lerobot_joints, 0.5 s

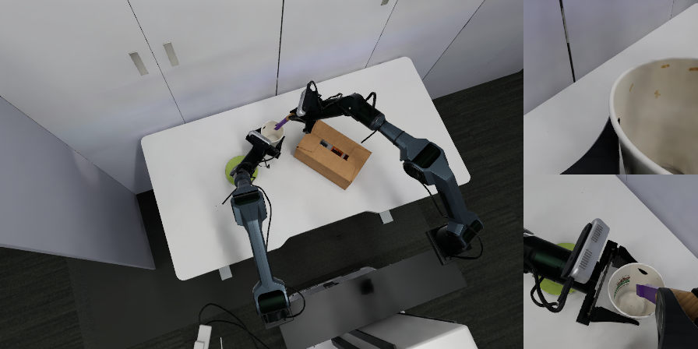R joints 24 138 -125 36 44 -51, 531 43 282, 38 63 -68, 85 -52 -1, 16. L joints -6 161 -102 59 -55 -28, 566 98 84, 60 -76 -25, -79 -62 0, 77. Camera 48 321 1455, 26 -9 -96, -32 -95 0
{"right_j1.pos": 24.2, "right_j2.pos": 138.0, "right_j3.pos": -125.3, "right_j4.pos": 35.5, "right_j5.pos": 43.6, "right_j6.pos": -51.4, "right_grip.pos": 16, "left_j1.pos": -5.6, "left_j2.pos": 161.2, "left_j3.pos": -101.6, "left_j4.pos": 59.4, "left_j5.pos": -54.8, "left_j6.pos": -27.7, "left_grip.pos": 78}

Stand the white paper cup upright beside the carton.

{"right_j1.pos": 24.5, "right_j2.pos": 139.4, "right_j3.pos": -127.2, "right_j4.pos": 35.2, "right_j5.pos": 44.3, "right_j6.pos": -53.3, "right_grip.pos": 0, "left_j1.pos": -5.6, "left_j2.pos": 161.2, "left_j3.pos": -101.6, "left_j4.pos": 59.4, "left_j5.pos": -54.8, "left_j6.pos": -27.7, "left_grip.pos": 77}
